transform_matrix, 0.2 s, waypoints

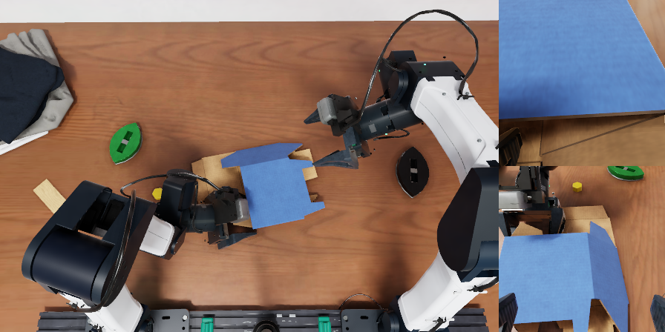R 339 -95 167, -10 84 -54, 99 11 -1, 87. L 226 32 15, 12 -89 -45, -99 -14 0, 76. Camera 61 32 795, 34 0 -94, 0 -100 0
right matrix: -0.057 0.994 -0.098 0.339 0.538 0.114 0.835 -0.095 0.841 -0.005 -0.541 0.167; gripper: 0.087
left matrix: 0.067 -0.990 0.123 0.226 -0.444 -0.140 -0.885 0.032 0.893 0.005 -0.449 0.015; gripper: 0.076

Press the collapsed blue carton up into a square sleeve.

right gripper: 0.086
left matrix: 0.063 -0.991 0.117 0.226 -0.439 -0.133 -0.888 0.032 0.896 0.005 -0.444 0.011
